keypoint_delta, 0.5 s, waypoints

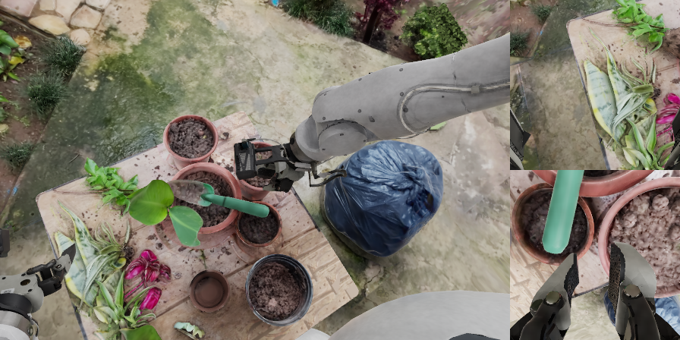R 138 723 334, -34 94 -7, -8 5 100, 25. L -273 661 148, -18 58 80, 97 -1 22, 121. Camera 890, 14 89 44, 99 -15 0

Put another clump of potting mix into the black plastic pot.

R478515578518507503510503511
